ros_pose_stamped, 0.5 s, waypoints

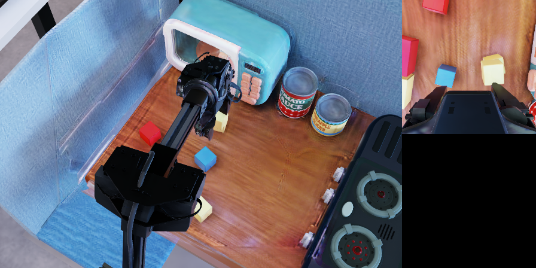R 362 99 99, 2 2 -100, 100 5 2, 50. Camera -14 -125 870, 39 26 -88, 55 -83 0
pose: {position: {x: 0.3618, y: 0.0994, z: 0.0986}, orientation: {x: 0.688, y: 0.725, z: 0.013, w: 0.002}}
gripper: {position: 0.0500}

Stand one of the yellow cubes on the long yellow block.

pose: {position: {x: 0.3964, y: 0.1104, z: 0.0836}, orientation: {x: 0.655, y: 0.756, z: 0.005, w: 0.000}}
gripper: {position: 0.0508}
